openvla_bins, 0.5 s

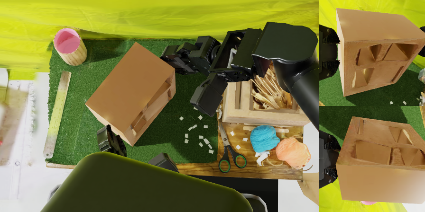R 22 -102 1135, -61 -1 79, -67 -52 -52, 0. L -109 65 1103, -15 -57 81, 51 65 56, 0. Camera 1257, 0 -16 -99

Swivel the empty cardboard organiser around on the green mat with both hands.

128 127 123 130 128 128 0 128 127 123 128 128 129 0
